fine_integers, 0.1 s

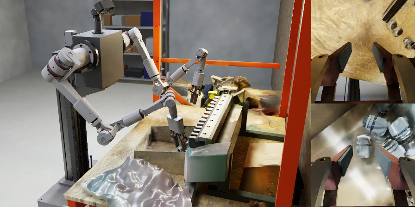R 514 -111 36, 13 23 -96, 86 -52 -1, 43. L 459 366 121, -13 -24 -96, 58 -80 12, 41. Camera 945 -1676 869, -32 88 -34, 94 34 0
51424,-11108,3633,-26002,-14682,-3423,4304,45902,36566,12071,27992,8838,-2889,4128

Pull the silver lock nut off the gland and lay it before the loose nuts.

51382,-11083,3310,-26027,-14704,-3454,4436,45904,36560,12074,27996,8833,-2888,4035
